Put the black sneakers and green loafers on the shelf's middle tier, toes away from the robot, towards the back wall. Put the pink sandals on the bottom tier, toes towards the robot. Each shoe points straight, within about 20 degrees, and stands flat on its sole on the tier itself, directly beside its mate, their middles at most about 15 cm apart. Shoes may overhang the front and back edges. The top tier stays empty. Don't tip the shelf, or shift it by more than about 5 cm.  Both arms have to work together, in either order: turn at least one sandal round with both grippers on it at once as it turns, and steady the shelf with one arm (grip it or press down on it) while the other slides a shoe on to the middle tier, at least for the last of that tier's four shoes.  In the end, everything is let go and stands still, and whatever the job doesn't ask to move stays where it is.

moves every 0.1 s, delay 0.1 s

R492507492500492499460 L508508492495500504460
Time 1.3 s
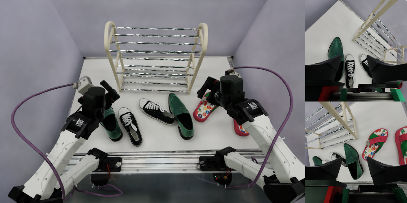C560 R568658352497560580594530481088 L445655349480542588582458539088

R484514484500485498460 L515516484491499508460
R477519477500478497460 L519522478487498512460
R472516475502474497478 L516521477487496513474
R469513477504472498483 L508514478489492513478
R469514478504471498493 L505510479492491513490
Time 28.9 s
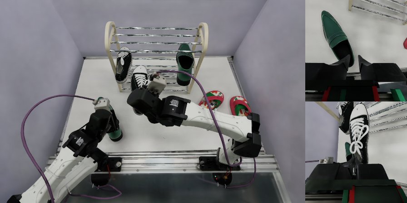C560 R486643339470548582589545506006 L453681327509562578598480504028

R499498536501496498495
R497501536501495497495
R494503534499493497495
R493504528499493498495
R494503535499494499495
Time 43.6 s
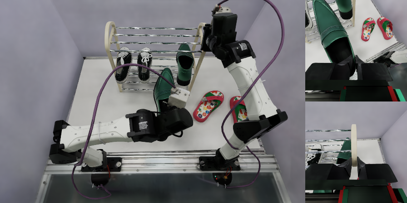C560 R562618397506539592600496495017 L526646320542551575589494454009

R498500500 L500503499
L504502509500504498493
L508501519501507496493
L507498532501508496493
L503488543502507496493
L503481534503507496493
L505478533503507496493
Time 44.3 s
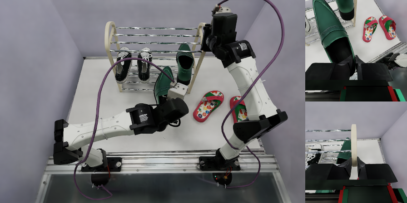C560 R562618397506539592600496495017 L525650330543553573588493453009

L508477533503508496493
L510476532502507495493
L512474540503506495493
L513475543503506495493
L514476539503506495493
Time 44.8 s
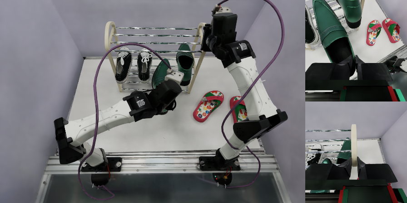C560 R562618397506539592600496495017 L523648344544555571587494451009

L513478541503506495493
L513479542503506495493
L514479538503506495493
L513479541504505495493
L512479543504505496493
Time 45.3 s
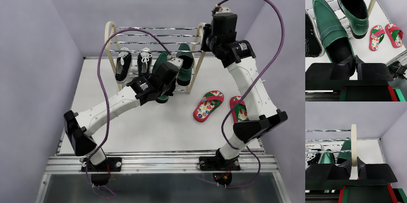C560 R562618397506539592600496495017 L524648359543556571587494452009

L511478539503505496493
L510478541503504496493
L509479539503504496493
L511476541504504495493
L513472544506504493493
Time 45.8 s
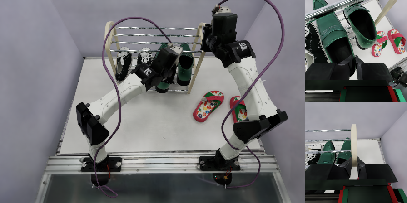C560 R562618397506539592600496495017 L525647375542557571588493453009

L512474532506504493493
L510477521507503493493
L509480511508503492493
L508487506506503494493
L506494504505503495493
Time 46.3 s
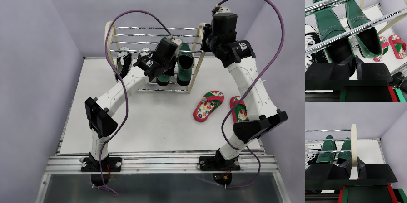C560 R562618397506539592600496495017 L526646383542555572589493454009

L505490503505503495493
L505487503505503495493
L506487503505503495493
L506487503504503496493
L506487503504503496517
